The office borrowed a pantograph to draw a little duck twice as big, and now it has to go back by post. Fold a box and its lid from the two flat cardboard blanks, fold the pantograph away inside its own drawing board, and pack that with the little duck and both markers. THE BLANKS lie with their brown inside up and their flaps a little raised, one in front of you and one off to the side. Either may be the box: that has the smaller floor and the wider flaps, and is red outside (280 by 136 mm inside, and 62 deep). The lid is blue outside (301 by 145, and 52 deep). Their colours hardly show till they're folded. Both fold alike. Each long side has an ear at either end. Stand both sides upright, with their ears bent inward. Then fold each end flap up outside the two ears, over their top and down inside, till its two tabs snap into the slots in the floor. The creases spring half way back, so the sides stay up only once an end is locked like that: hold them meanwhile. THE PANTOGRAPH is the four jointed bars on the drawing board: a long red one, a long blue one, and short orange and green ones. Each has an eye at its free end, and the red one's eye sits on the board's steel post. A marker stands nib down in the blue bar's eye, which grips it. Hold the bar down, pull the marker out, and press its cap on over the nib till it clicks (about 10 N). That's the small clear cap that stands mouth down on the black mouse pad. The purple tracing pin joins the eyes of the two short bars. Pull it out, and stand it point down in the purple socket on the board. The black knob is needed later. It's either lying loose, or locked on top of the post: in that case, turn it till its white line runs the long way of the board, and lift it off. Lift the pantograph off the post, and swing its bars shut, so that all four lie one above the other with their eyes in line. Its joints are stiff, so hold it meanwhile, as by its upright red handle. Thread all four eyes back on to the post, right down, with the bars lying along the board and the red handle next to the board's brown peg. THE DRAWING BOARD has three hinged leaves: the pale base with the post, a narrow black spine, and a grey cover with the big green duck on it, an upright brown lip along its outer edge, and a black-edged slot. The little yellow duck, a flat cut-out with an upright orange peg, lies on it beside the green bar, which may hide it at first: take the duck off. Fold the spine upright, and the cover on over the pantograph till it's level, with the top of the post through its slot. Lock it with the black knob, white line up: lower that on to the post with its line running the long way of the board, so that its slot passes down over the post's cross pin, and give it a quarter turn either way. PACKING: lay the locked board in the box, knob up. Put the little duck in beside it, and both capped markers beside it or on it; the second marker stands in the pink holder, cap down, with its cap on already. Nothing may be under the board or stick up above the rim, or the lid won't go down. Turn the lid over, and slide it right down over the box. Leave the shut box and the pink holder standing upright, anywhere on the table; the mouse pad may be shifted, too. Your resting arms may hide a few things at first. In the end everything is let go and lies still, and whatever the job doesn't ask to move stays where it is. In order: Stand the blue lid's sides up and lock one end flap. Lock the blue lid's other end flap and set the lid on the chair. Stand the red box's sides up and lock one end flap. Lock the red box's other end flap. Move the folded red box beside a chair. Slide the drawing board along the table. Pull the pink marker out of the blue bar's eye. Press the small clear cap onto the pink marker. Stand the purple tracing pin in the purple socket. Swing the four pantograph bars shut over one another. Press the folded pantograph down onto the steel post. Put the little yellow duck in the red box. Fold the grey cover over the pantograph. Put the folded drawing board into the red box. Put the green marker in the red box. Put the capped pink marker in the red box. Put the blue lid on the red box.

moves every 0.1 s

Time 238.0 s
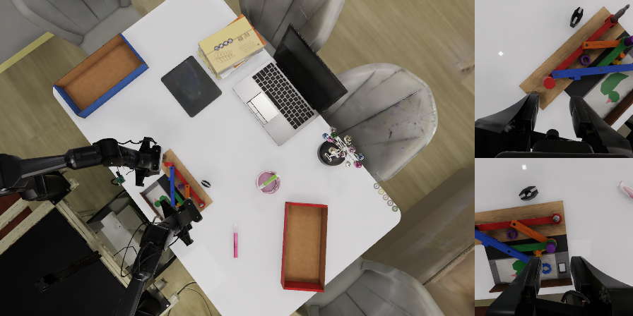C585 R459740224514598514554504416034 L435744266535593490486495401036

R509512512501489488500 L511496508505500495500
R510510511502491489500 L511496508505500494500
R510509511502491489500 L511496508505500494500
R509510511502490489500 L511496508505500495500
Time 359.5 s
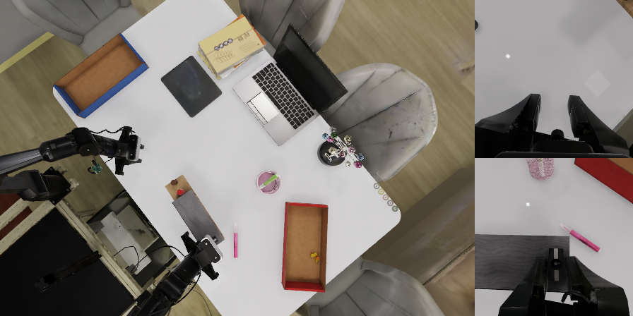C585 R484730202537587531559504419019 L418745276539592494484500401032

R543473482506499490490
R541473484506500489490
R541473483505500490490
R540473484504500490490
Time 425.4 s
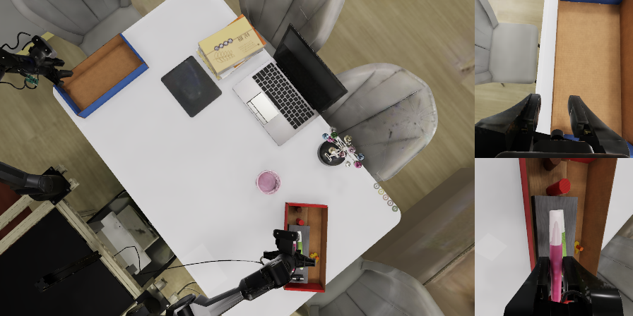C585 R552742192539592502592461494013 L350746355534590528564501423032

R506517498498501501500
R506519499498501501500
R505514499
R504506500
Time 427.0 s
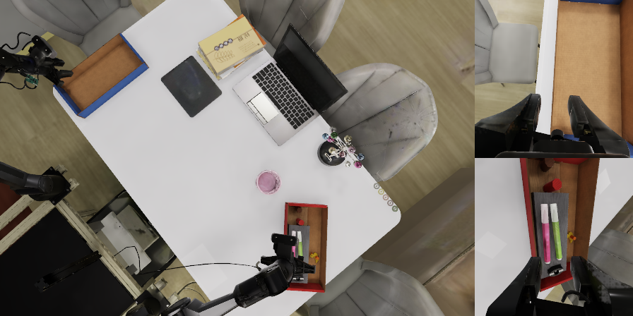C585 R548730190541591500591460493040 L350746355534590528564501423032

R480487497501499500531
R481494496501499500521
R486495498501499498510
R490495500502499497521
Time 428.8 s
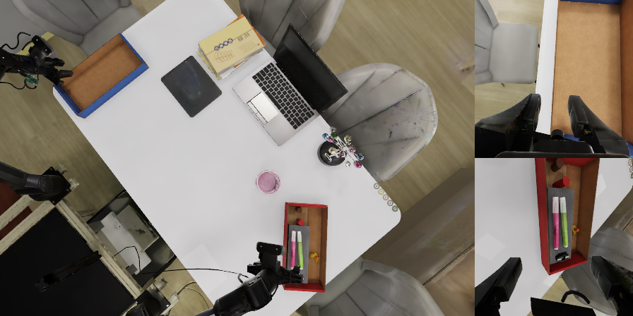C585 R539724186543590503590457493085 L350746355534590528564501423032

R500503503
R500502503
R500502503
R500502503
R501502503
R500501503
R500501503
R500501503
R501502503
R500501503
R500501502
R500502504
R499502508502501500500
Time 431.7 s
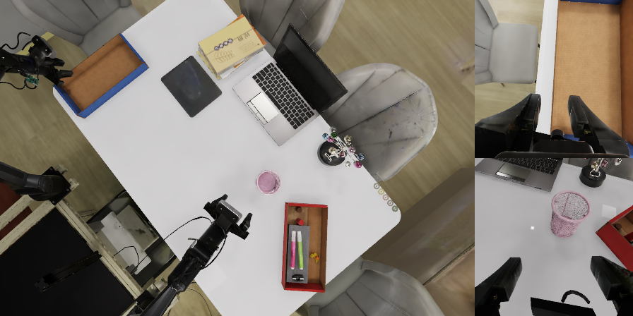C585 R502734234547569555579495439085 L350745355534590528564501423032

R442495536535507516500
R441493530535506518500
R441492525535506520500
R441491519534505521500
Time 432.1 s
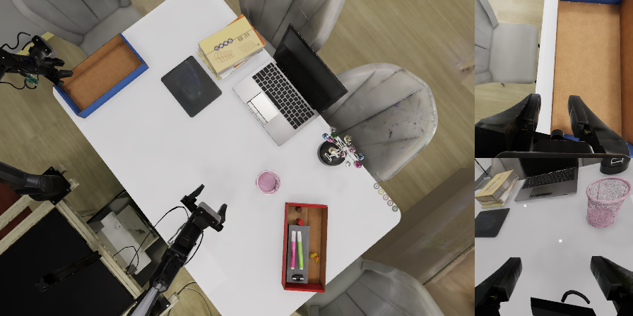C585 R482734241540557572570532436085 L350745355534590528564501423032

R442490514532503522500
R443488509531502522500
R446487504529501523500
R449487500528501524500
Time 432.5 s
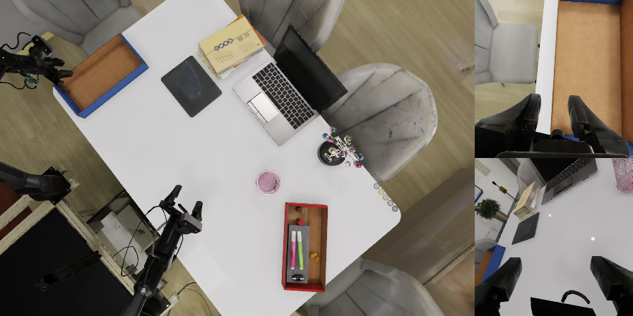C585 R463732242530543585555565448085 L350745355534590528564501423032

R453487496526500524500
R457487493524500523500
R461487491522499522500
R466487490520498520500
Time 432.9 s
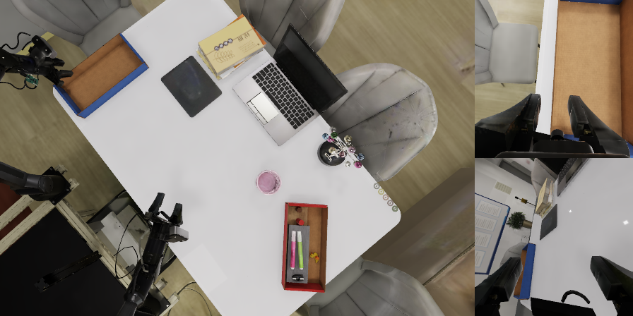C585 R448730238522530593534587464085 L350745355534590528564501423032

R471487490518498519500
R474488490516498516500
R478490491514498514500
R483491493512498511500
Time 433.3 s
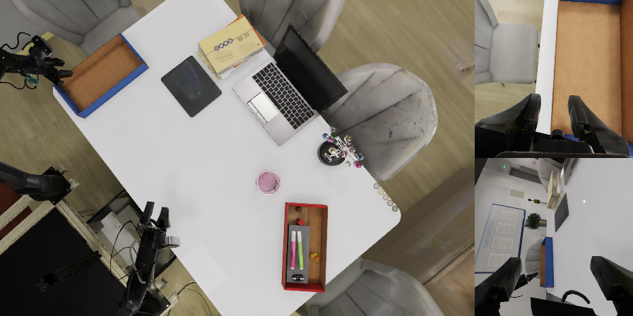C585 R439728234515521597517596476085 L350745355534590528564501423032

R489492495510499508500
R493494498508499505500
R496495501506500502500
R499496503504500500500
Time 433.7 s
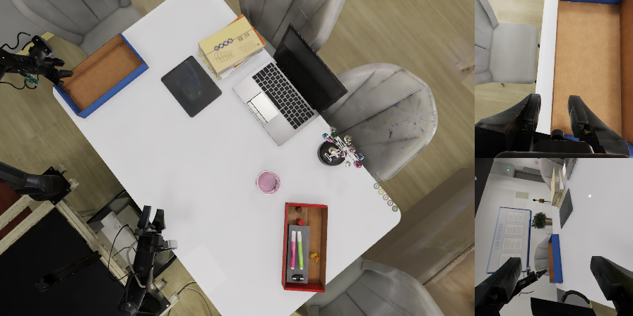C585 R437726232514517598510598481085 L350745355534590528564501423032

R499497504504500499500
R500498504503500499500
R500498504503500499500
R500498504503500499500
R500499504503500498500
R500498504503500498500
R500499504503500498500
R500498504503500498500
R500498504503500498500
R500498504503500498500
R500499504503500498500
R500499504503500498500
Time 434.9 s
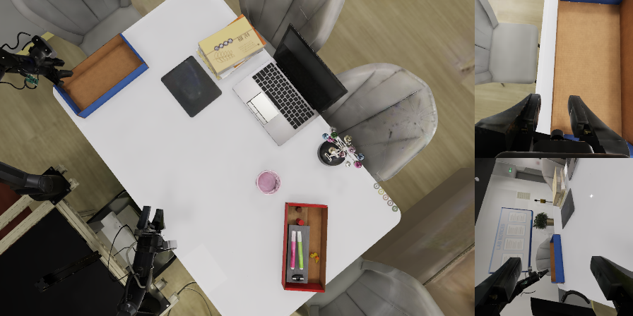C585 R437725232514516598510598483085 L350745355534590528564501423032

R500499504
R500501503
R500502503
R500502503
R500502503 L503513503
R500502503 L506526506499501501500
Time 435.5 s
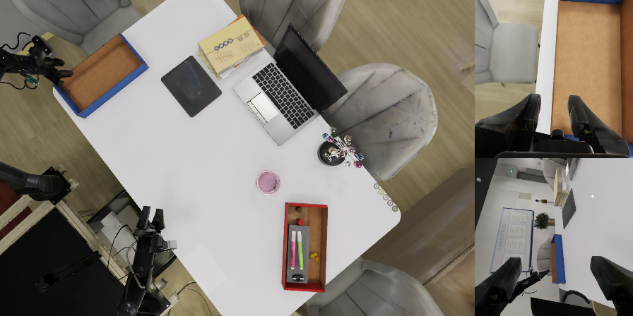C585 R437725232514515598510598484085 L350746356533590529564501423032

R500502503 L507532508
R500502503 L508533507
R500501502 L508529506498501501500
L508527506
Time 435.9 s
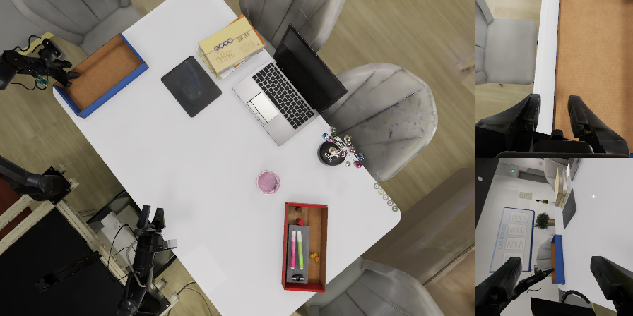C585 R437726233514514598512598484085 L352756357533591527563500422032

L507519504
L505511503
L503505502500501501468
L503504501500501501468
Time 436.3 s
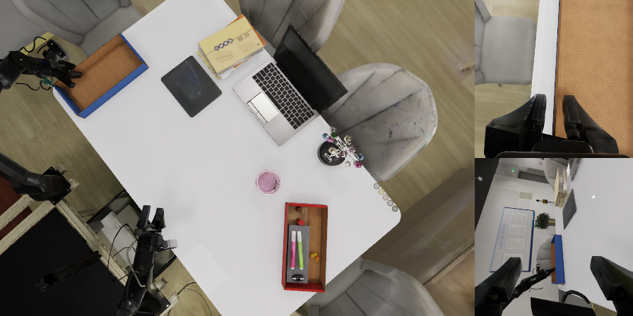C585 R437726233514514598512598484085 L353758358533591526563500422011

L503504500500501500482
L502504501
L502504501
L502504501
L505494498
L507484495500502501499
L520470486499503500499
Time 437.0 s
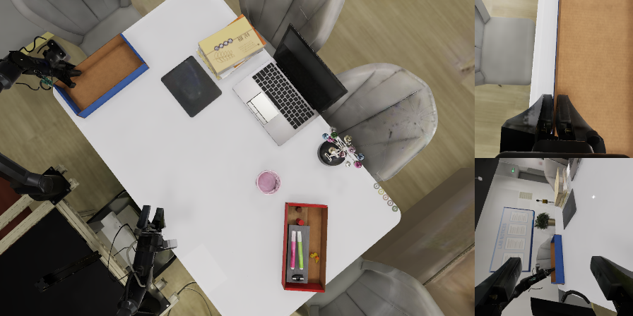C585 R437726233514514598512598484085 L354757358532591526562500422002

L532457477498504499499
L538460473498505498499
L538469473497505498499
L536478474497504498499
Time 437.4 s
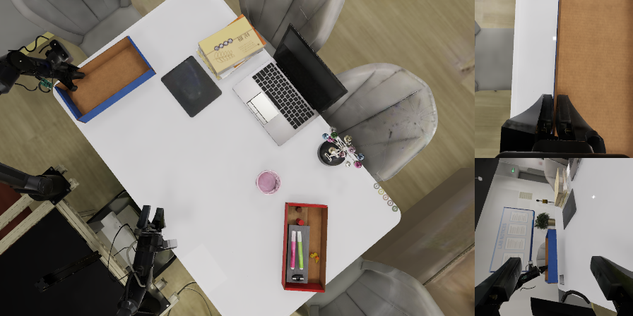C585 R437726233514514598512598484085 L365745350536591523558498418002

L524488481497502499499
L525491480497502499499
L528493478498503499499
L534492474498504499499
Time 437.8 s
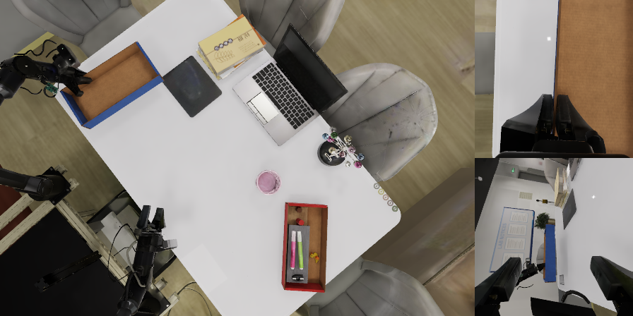C585 R437726233514514598512598484085 L374741343538590519555495416002

L526494480498503500499
L527495481498502499499
L529496480
L535496476499502499499
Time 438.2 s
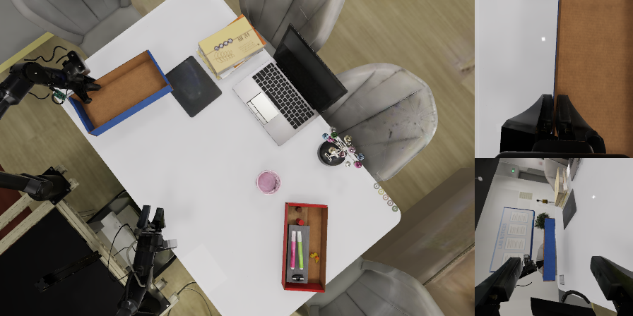C585 R437726233514514598512598484085 L383739336540590516552493415002

L526497484
L526497485500501499499
L529497484500501499499
L535497479500502498499
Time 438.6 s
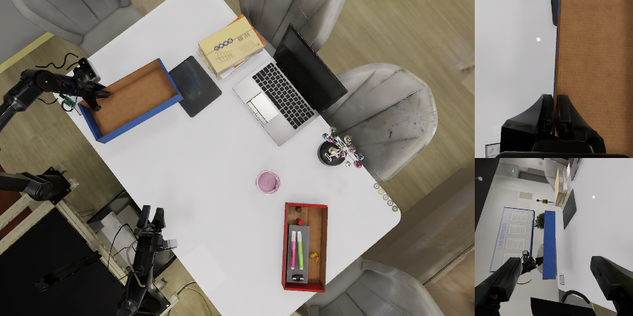C585 R437726233514514598512598484085 L392738329541590513549491413002

L527498485
L527498486501501499499
L531498484501501499499
L537497480501502498499
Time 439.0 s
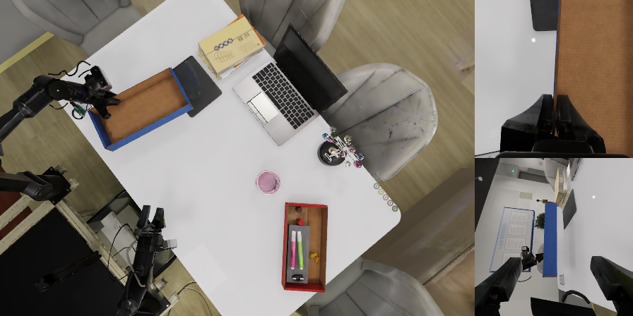C585 R437726233514514598512598484085 L401738322542590511546489412002

L528497486
L529497487502501498499
L532497486502501498499
L539497483502501498499
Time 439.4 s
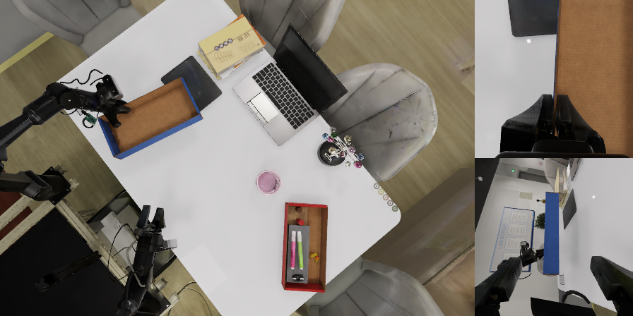C585 R437726233514514598512598484085 L411737315544590509543488410002

L531498489
L531498489501501498499
L534499487501501498499
L539498483501502497499
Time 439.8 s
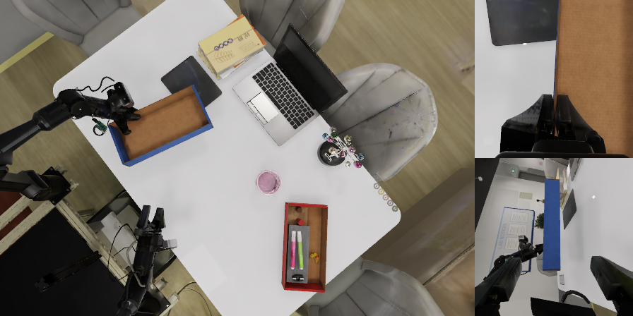C585 R437726233514514598512598484085 L420736308545589507540486410002

L532499488502501497499
L532497487502501497499
L534496485502501497499
L539494481501502497499
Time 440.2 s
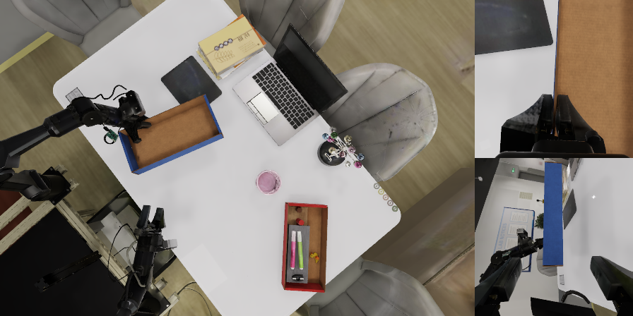C585 R437726233514514598512598484085 L429735301547588504537485409002

L532495487501501497499
L530494487501501497499
L528495487501501498499
L528494486501501498499
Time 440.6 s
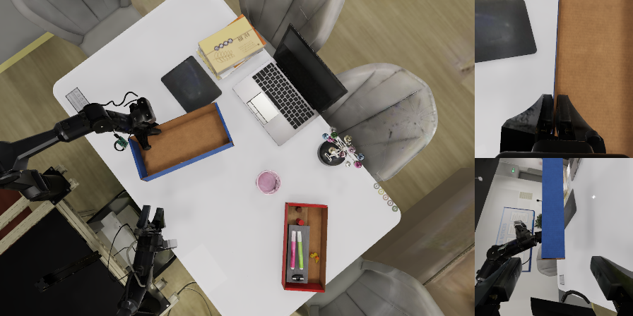C585 R437726233514514598512598484085 L438734295548588502535483408002

L525495487500501498499
L521495490
L517495493
L515495495
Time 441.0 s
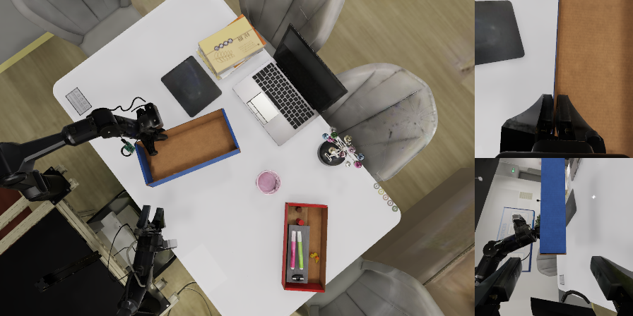C585 R437726233514514598512598484085 L443734291548588500534481408002

L514495497
L513495498502500498499
L513495498
L513495498
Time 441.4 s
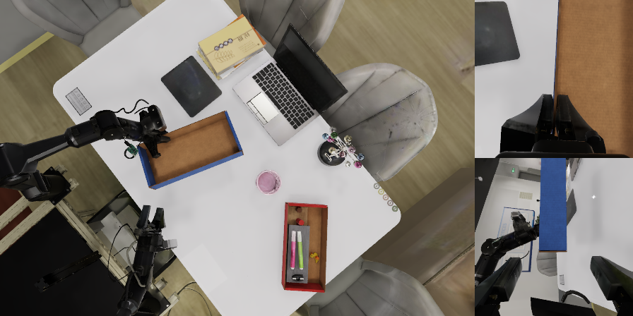C585 R437726233514514598512598484085 L445733289548588499534481408002

L512495498
L510495500
L508496501
L507496503
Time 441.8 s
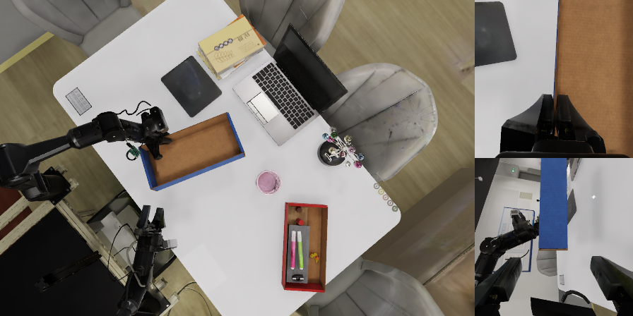C585 R437726233514514598512598484085 L446733288548588499534480408002

L506496503
L506496503
L506496503
L506496503
L506496503
L506495503
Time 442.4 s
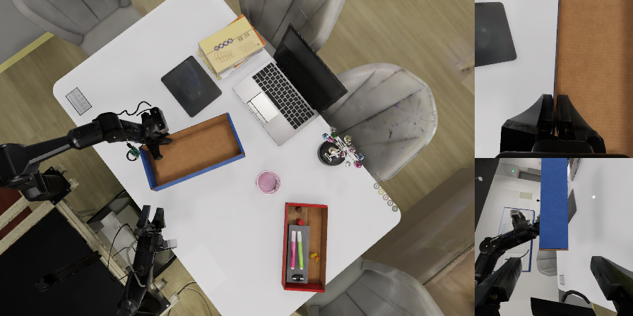C585 R437726233514514598512598484085 L447733288548588500534481408002

L506496504
L504497503
L503498502
L503499502
L503499502
L503498502
L503498502
L503498502
L502498502
L502498502
L502498502
L502499501
L502499501
R501499512501500500500 L502498501
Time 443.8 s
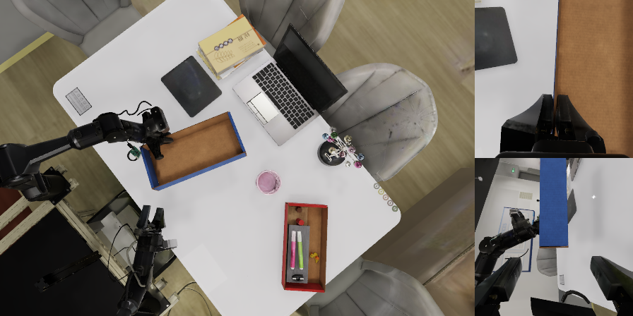C585 R437726233514514598512598484085 L448733288549587501534482408002

R502497524502501501500 L501499501
R502497530 L501499501
R502498528 L501499501
R502500519 L501499501
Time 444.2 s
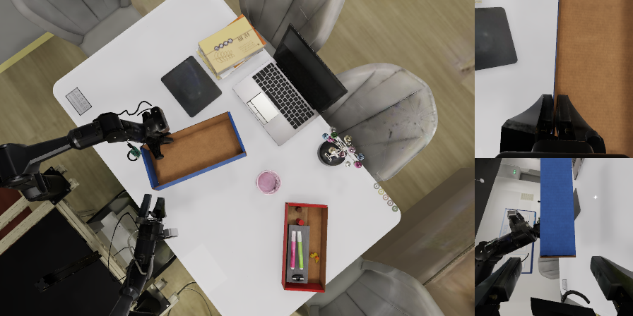C585 R438726242515513598511598486085 L448733288549587501534482408002

R502501515 L501499501
R502501514 L501499501
R502500513
R501499508
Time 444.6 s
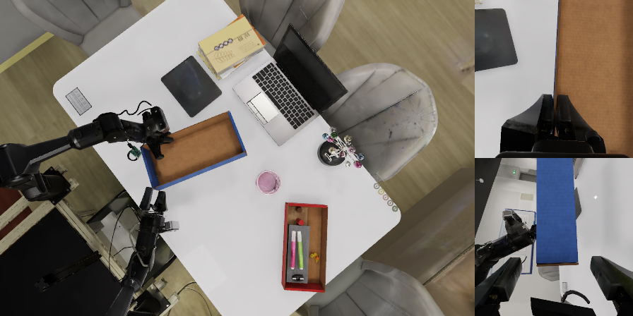C585 R438727247515513598511598486085 L448732289549587501534482408002

R501499506
R501499506
R501499508
R501499508499500500500
